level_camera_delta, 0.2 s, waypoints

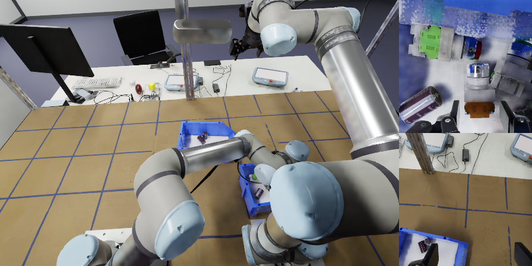R 172 369 714, -3 87 50, 99 -5 15, 87. L 321 847 392, 0 100 5, 95 -1 32, 48. Camera 915, -3 75 66, 100 3 0

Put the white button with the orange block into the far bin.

R500500500500500500501 L499505502500500500501
